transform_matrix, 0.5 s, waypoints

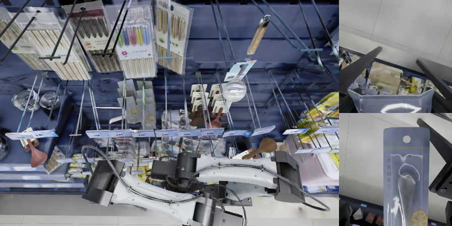R 3 -44 938, -15 1 -99, 35 -94 -6, 93. L -125 -104 953, -24 -9 -97, -33 94 0, 62. Camera -102 -6 1707, 49 1 -87, 1 -100 -1
right matrix: 0.927 0.346 -0.147 0.003 0.351 -0.936 0.009 -0.044 -0.134 -0.059 -0.989 0.938; gripper: 0.093
left matrix: -0.913 -0.332 -0.238 -0.125 -0.321 0.943 -0.085 -0.104 0.253 -0.001 -0.968 0.953; gripper: 0.062

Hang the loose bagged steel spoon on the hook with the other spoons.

right matrix: 0.933 0.330 -0.145 0.003 0.332 -0.943 -0.016 -0.048 -0.142 -0.033 -0.989 0.939
left matrix: -0.917 -0.335 -0.216 -0.119 -0.338 0.941 -0.024 -0.092 0.212 0.051 -0.976 0.948; gripper: 0.058
